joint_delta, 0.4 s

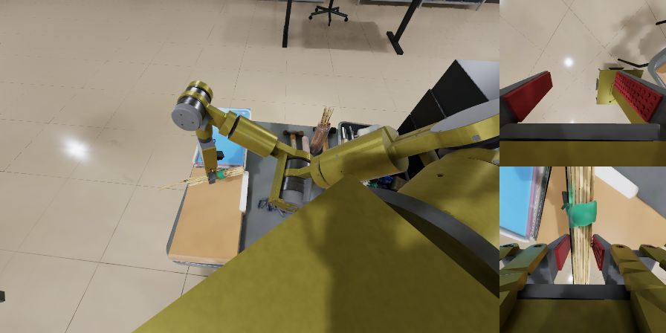R joints -58 108 -127 83 9 -114 -32, 484 -170 160, 3 7 -100, -97 24 -1, 33. L joints -122 -83 108 -115 -25 142 -32, 411 439 252, -1 0 -100, 0 -100 0, 83. Torso joints 295. Base. Head -35 54. Camera 51 -38 824, 47 -34 -81, -58 -81 0

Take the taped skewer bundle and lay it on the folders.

R518507358443574539399494 B500500500 E501500
